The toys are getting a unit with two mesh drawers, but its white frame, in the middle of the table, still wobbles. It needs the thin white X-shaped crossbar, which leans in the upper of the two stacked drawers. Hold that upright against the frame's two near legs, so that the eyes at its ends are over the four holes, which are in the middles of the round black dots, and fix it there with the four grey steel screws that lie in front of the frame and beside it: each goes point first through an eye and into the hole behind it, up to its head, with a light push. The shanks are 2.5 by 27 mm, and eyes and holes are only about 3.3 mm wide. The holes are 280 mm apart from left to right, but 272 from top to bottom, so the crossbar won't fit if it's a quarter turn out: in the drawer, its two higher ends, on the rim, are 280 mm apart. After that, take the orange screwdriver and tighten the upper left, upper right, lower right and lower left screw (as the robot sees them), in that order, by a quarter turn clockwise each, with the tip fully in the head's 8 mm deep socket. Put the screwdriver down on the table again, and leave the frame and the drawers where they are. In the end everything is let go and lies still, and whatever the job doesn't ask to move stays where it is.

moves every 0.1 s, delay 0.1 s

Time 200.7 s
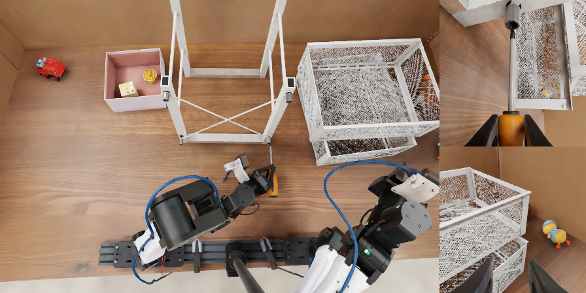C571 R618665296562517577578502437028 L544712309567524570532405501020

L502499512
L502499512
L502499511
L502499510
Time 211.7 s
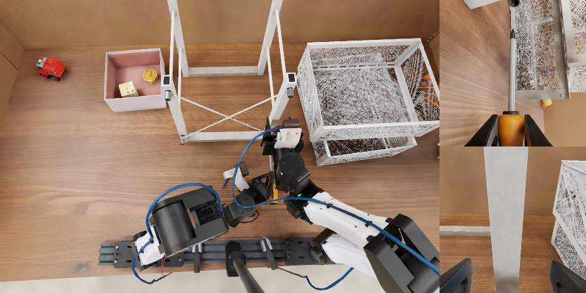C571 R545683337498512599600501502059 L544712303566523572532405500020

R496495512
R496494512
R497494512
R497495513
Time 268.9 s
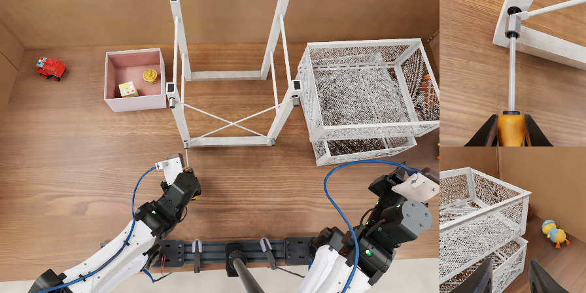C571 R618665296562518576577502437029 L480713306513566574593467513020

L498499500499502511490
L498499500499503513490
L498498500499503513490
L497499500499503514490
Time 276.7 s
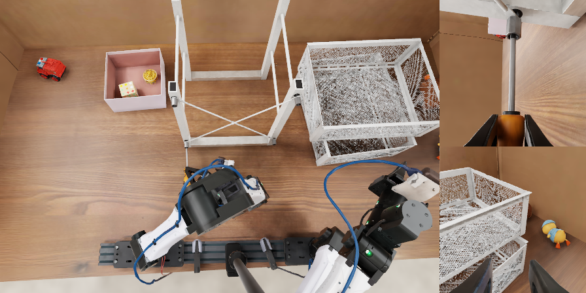C571 R618665296562518576577502437029 L478711306425517564521598499020

L494508500503504510490
L492510499502504509490
L490511498501504508490
L490512498501505509490
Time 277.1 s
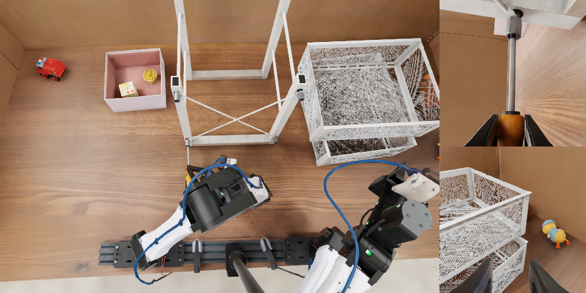C571 R618665296562518576577502437029 L479709307424514564519598501020

L490512498500505509490
L490512498500505509490
L491511498499504509490
L491511497499504509490
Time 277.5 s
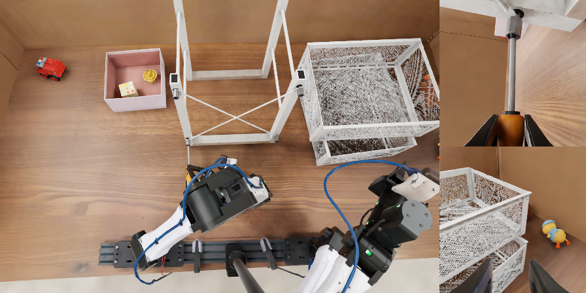C571 R618665296562518576577502437029 L479709307425514565521598503020

L490510497498503509490
L490510496497503509490
L489510495497503510490
L489511495497502510490
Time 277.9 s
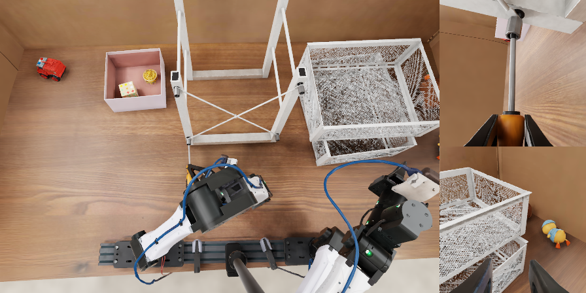C571 R618665296562518576577502437029 L480709308426513565522598505020

L489510495497503508490
L489510495497503507490
L488510495496503506490
L488510495496503505490
L488510494495503505490
L489509494495502504490
L490508495495501503490
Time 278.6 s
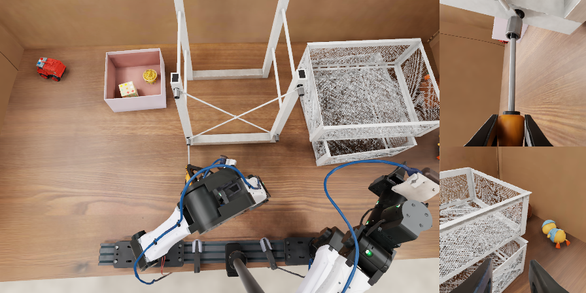C571 R618665296562518576577502437029 L479710308427515567524597505020

L491507495496501502490
L492506495496500501490
L492505495497499500490
L493504495497499499490
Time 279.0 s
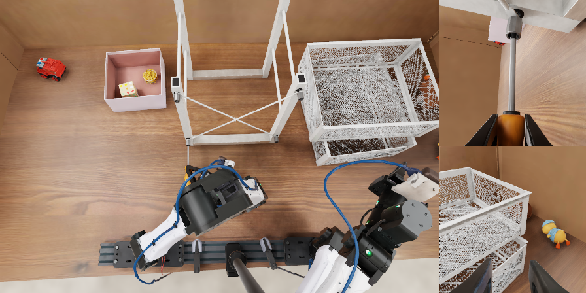C571 R618665296562518576577502437029 L478711307429517568525597502020

L494504495498499498490
L494503496498498499490
L494502496498497499490
L495502495499497499490
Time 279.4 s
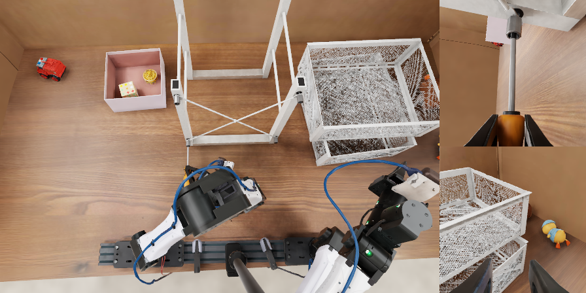C571 R618665296562518576577502437029 L478712307430518569526597501020

L494502495499497499490
L495502496499497499490
L496501496499497499490
L496501496499497499490
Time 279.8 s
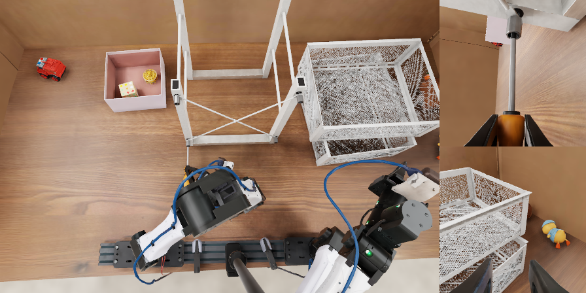C571 R618665296562518576577502437029 L478712307430518569526596501020

L496501496499497499490
L496501497499497499490
L497501497499497499490
L496502497
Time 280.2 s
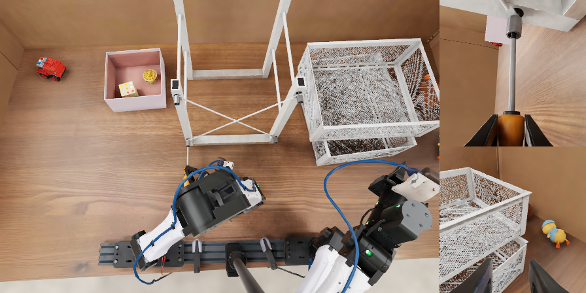C571 R618665296562518576577502437029 L478712307430518569527596501020

L496502497
L495502498
L494502499
L493502500
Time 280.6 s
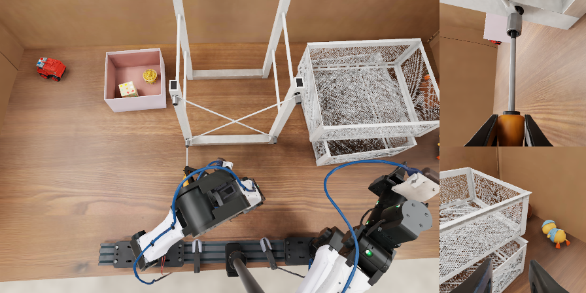C571 R618665296562518576577502437029 L477712307430519569528596502020

L493501500
L493501500498499502490
L493500500497499503490
L493500500497499503490
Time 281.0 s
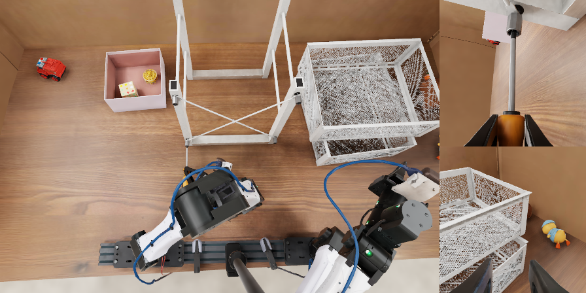C571 R618665296562518576577502437029 L477713307431520569530595503020

L493500500497499504490
L493500499496499504490
L494500499496499504490
L494499500496499504490
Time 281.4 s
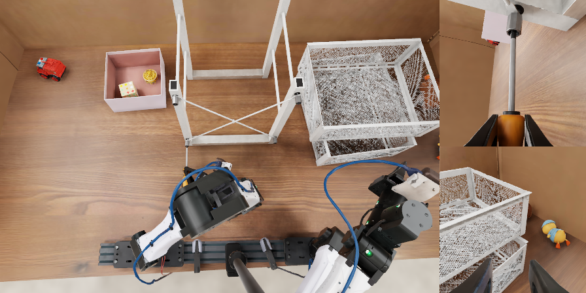C571 R618665296562518576577501437029 L477713307431520570531595504020

L494499500496499504490
L494499500497499504490
L495500500498498503490
L496500500498498502490
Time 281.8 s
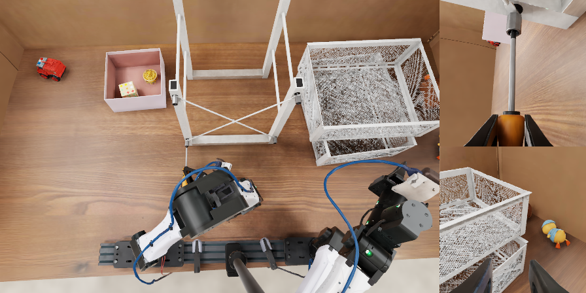C571 R618665296562518576577501437029 L477713307431520570529596502020

L496500499
L497501499
L498501499
L499501499
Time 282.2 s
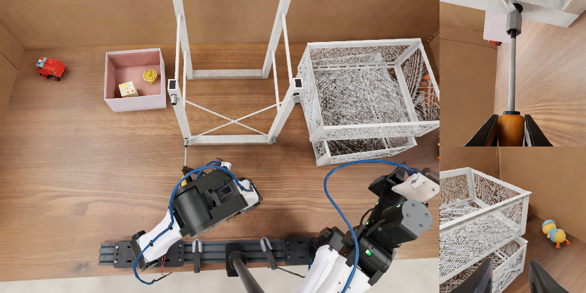C571 R618665296562518576577501437029 L476713307431519569527596501020

L500502498
L502503498
L503503496
L504503495
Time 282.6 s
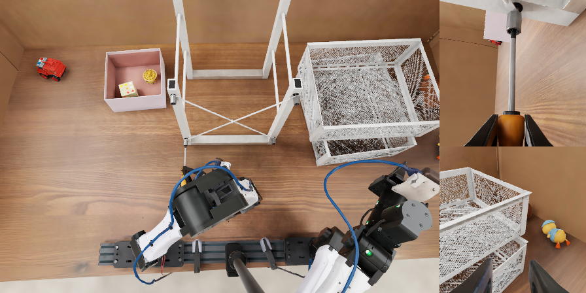C571 R618665296562518576577501437029 L476712307430519569526596500020

L505503494501499494490
L505503492501500490490
L505502492501500483490
L508499494501500477490
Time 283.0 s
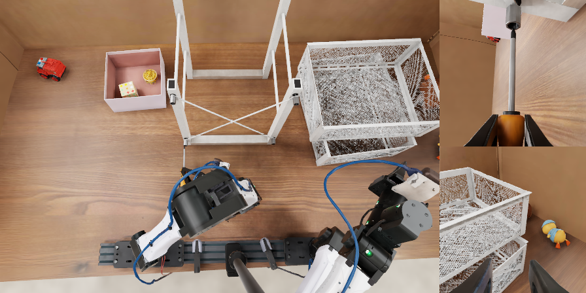C571 R618665296562518576577501437029 L474714305429522567530595501020

L513493499501502475490
L518488503502504472490
L517487504502504473490
L516487504501504475490
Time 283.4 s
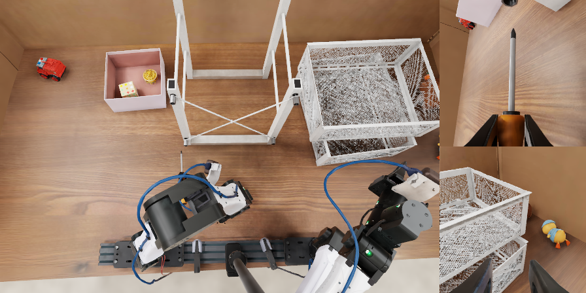C571 R618665296562518576577501437029 L473716303435539565554584503020

L516487504501505475490
L516487504502505474490
L515487505502505475490
L515487505503505476490
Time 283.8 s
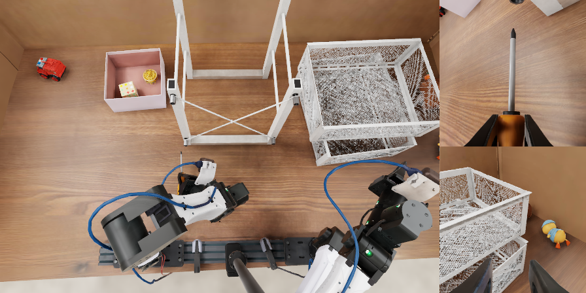C571 R618665296562518576577501437029 L474716303447555565574567504020

L515487506503505479490
L516486506503505482490
L516485507504505487490
L516485507505505490490
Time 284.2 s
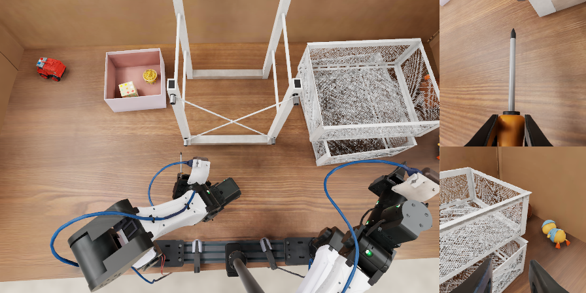C571 R618665296562518576577501437029 L473716302458564564585552503020

L516484508506504492490
L516483509506504493490
L516482509507504493490
L516482510507504493490
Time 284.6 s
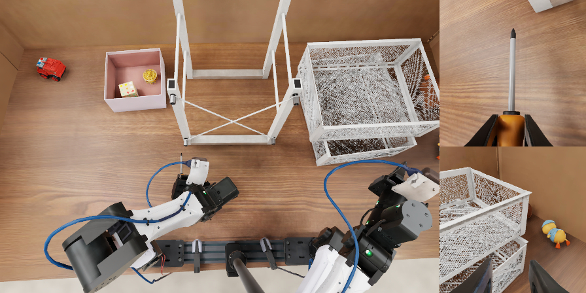C571 R618665296562518576577501437029 L474717302461567564587549502020

L513485508506503495490
L509490506504502498490
L507492505503501499490
L507492505503501499490
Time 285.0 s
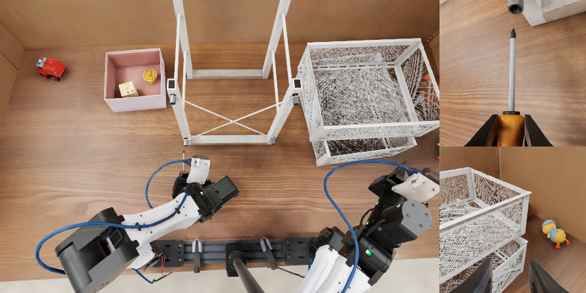C571 R618665296562518576577501437029 L475715303464566566589546502020

L506493504503500499490
L504496502
L501498501
hold
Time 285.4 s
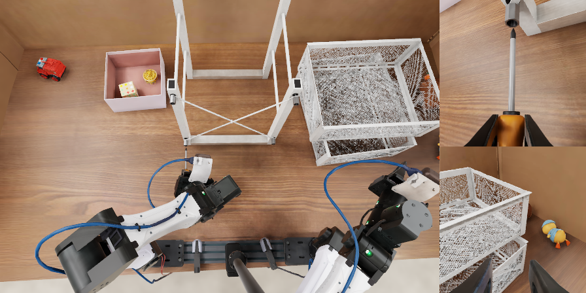C571 R618665296562518576577501437029 L477713305466565568589545502020

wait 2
L499500501
hold
L499500502
L498500504
L498500504
L499500504
L499500503
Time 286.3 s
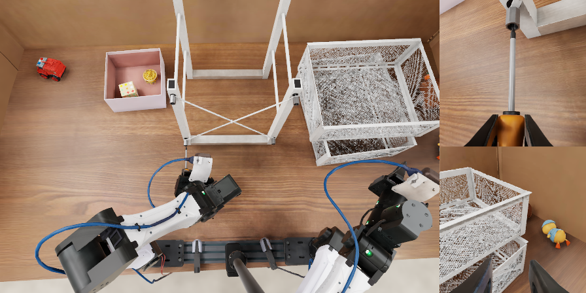C571 R618665296562518576577501437029 L477712305466564568589545503020

L499500503
L499501503
L499501502
L499501501
hold
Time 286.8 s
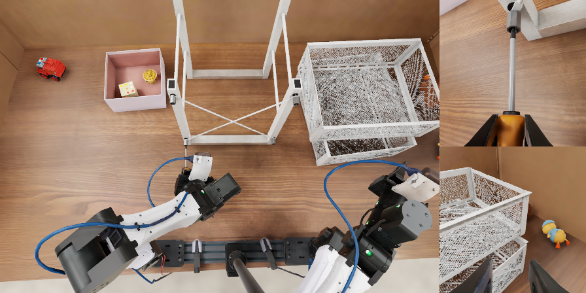C571 R618665296562518576577501437029 L477712306466564569589545503020

hold
hold
hold
L500501501
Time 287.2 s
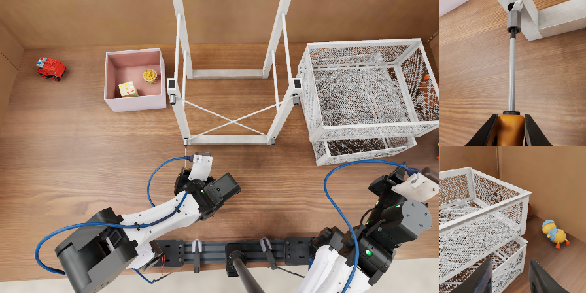C571 R618665296562518576577501437029 L477712306465564568589545503020

hold
L499501502
L499501503
L499501503
L499501503500501500490
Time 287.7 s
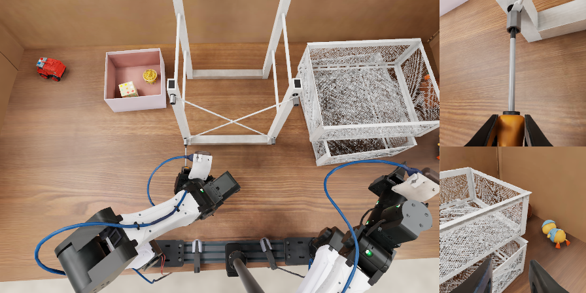C571 R618665296562518576577501437029 L477712307466564568589545503020

L499501502
L499501501
L498501501
hold
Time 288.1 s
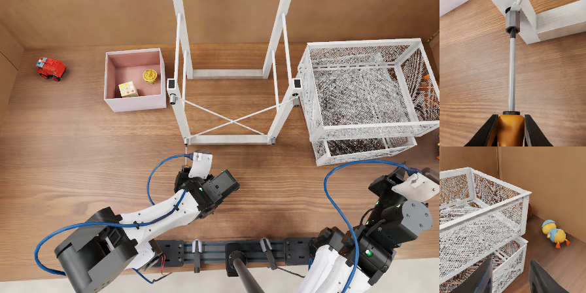C571 R618665296562518576577501437029 L477712307466565568590544502020

hold
hold
hold
hold
hold
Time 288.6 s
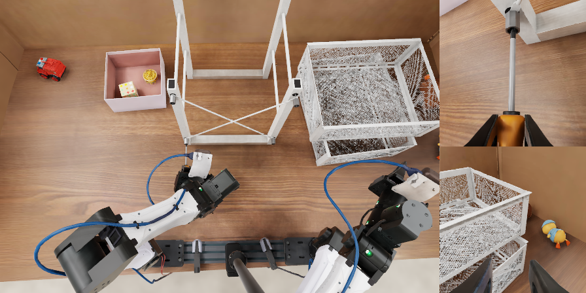C571 R618665296562518576577501437029 L477712308467565568590544502020

hold
hold
hold
hold
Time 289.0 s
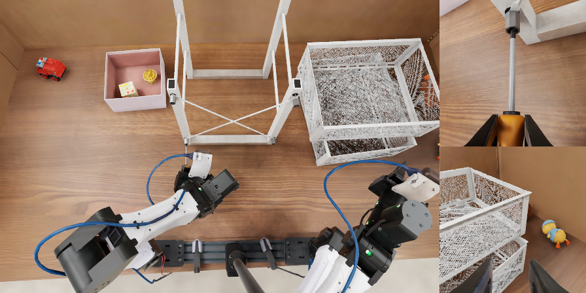C571 R618665296562518576577501437029 L477713308467565569589545502020

hold
L498500499
hold
L498500500
L499500501
L499500502
L499500502
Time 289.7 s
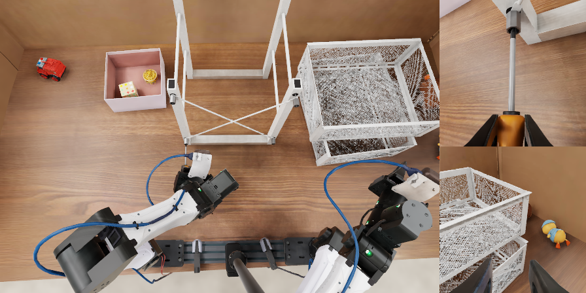C571 R618665296562518576577501437029 L477713308467564569589545501020

L499500502
hold
hold
hold
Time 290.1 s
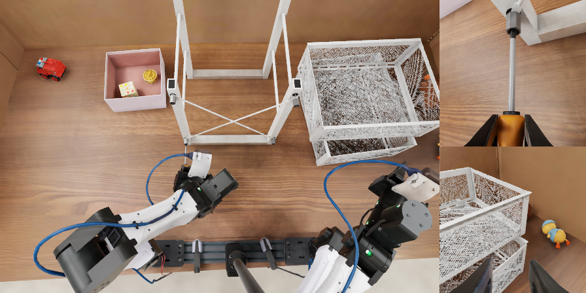C571 R618665296562518576577501437029 L477713308467564569589545501020

hold
L500500501499499499490
L500501501
L500500502
L500500502
L500500503
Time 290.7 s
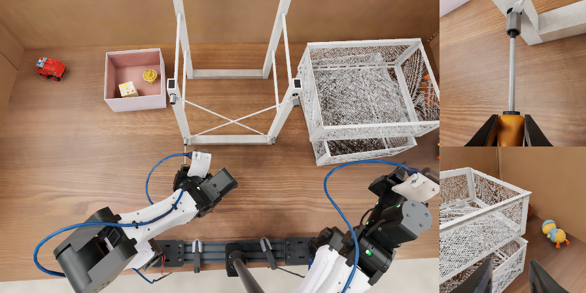C571 R618665296562518576577501437029 L476713308466565568589545501020

L500500503
L500500503
hold
hold
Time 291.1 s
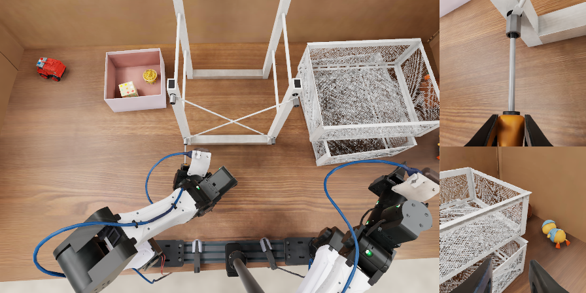C571 R618665296562518576577501437029 L476713309467565568590544501020

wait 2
L501500501499500502490
L501500501499500503490
L501500501499500507490
L501500500500500510490
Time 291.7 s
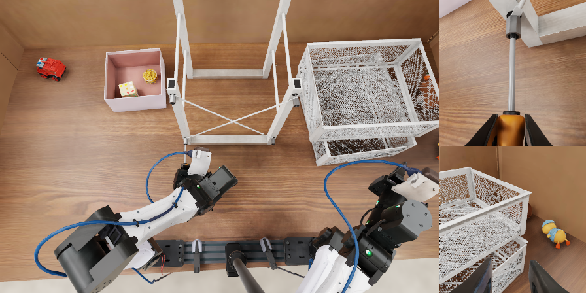C571 R618665296562518576577501437029 L476713309466565568589545501020

L502500500501501512490
L502500499501500512490
L502500499501500512490
L502501499501500511490
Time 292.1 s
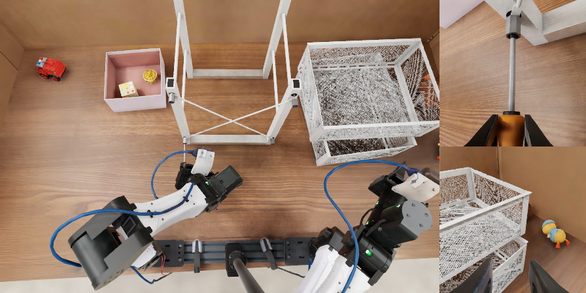C571 R618665296562518576577501437029 L476713310457561567582557501020

L502501499501500511490
L503501499501500511490
L503501499502500509490
L503501499502501507490
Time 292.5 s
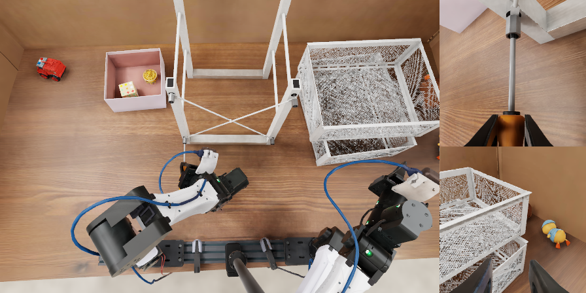C571 R618665296562518576577501437029 L476713310450555567574567501020

L503501499501501504490
L503501499
L503501498
L503501498
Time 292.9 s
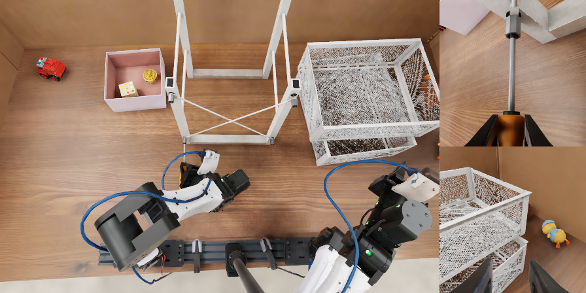C571 R618665296562518576577501437029 L475713310447552567571570501020

L503501498
L503501498
L503500499
L503500499
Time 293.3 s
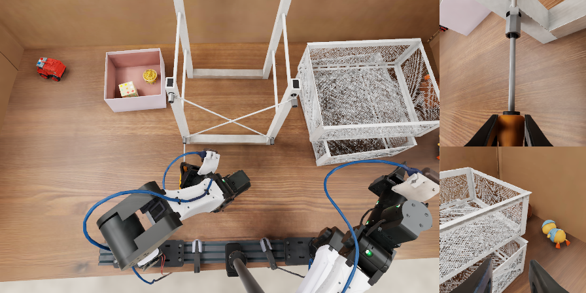C571 R618665296562518576577501437029 L476713310447551568570571502020

L502500499
L502501499
hold
hold
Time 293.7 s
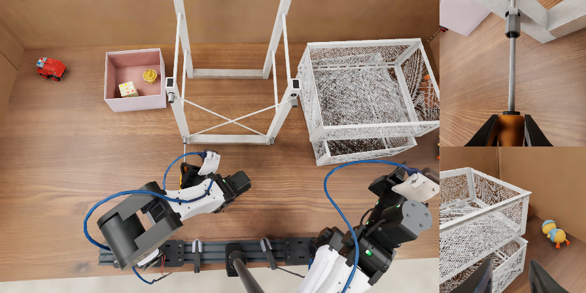C571 R618665296562518576577501437029 L476713310447551568570571502020

hold
hold
L501501500
L501501501501500500490
L501501501
L501501502
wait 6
L500500502
L500500503
L500500503
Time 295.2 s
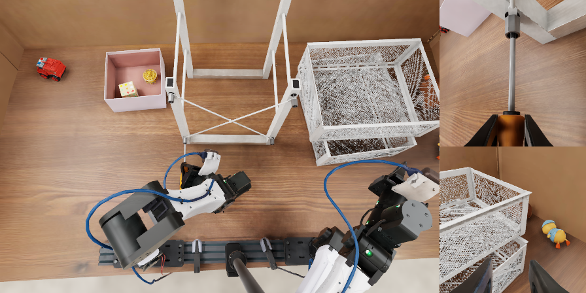C571 R618665296562518576577501437029 L476713310447550568570572502020

L500500502
L500500502
L500500502
L500500502
L500500502
hold
L500500502
L500500502
L499500502500500502490
L499500502500500504490
L500500502500499508490
L500500501500499510490
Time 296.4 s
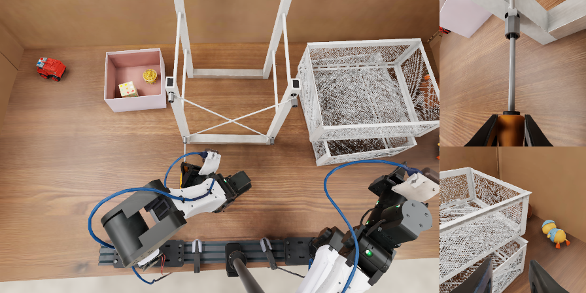C571 R618665296562518576577501437029 L476713311445548568568573502020

L500500501501499510490
L500500500501500509490
L500501500501500509490
L500501500501500509490
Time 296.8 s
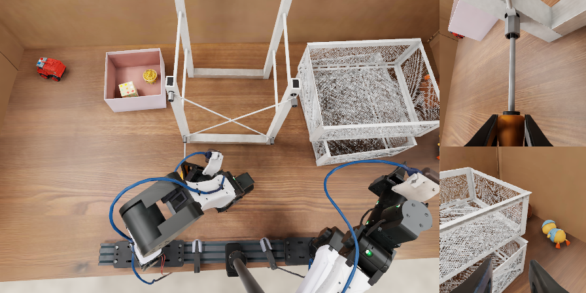C571 R618665296562518576577501437029 L476713311440542568559581502020

L500501500501499510490
L500501500501499510490
L500501500502499509490
L500501499502500509490
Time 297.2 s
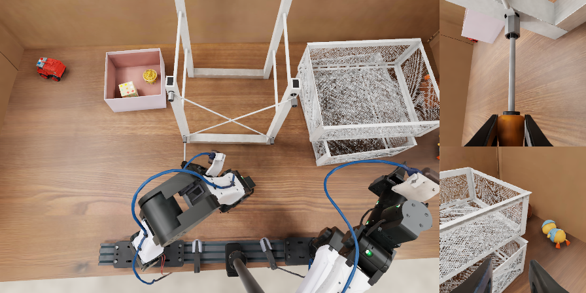C571 R618665296562518576577501437029 L475713311435533568546589502020

L500501499502500509490
L500501499502500509490
L500501499502500507490
L500502499502500506490
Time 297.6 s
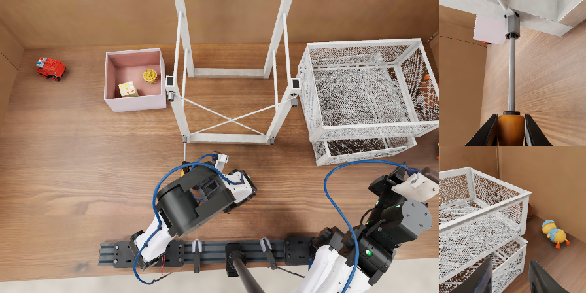C571 R618665296562518576577501437029 L475713311431526568536593502020

L499501499502500503490
hold
hold
hold
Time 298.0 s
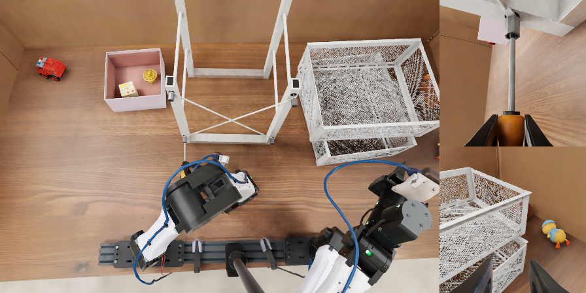C571 R618665296562518576577501437029 L475714311430522568533594504020

hold
hold
hold
hold
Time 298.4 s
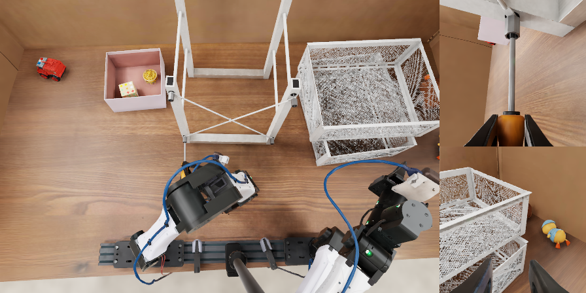C571 R618665296562518576577501437029 L475714311430521568533594504020

hold
hold
L499500498
L499500496
L499500493
